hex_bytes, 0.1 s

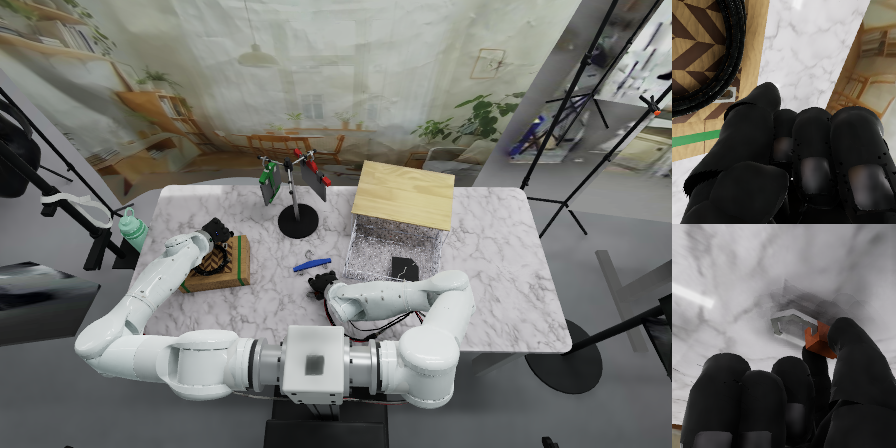R -81 1267 479, -52 83 -19, 12 -15 -98, 12, tips 7 -131 190, 20 -143 182, 11 -119 113, 15 -111 103, 21 -115 96. L -440 1148 642, -33 93 16, 44 0 90, 0, tips -6 155 189, -11 145 191, -11 118 119, -7 115 105, 2 117 92. Camera 1289, -1 85 52, 100 1 0

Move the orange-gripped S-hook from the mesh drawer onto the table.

8137FF822800800800FFF800800800800800800800800800800800800800800800800800800800800800FFF800800800800800800800800800800800800800800800
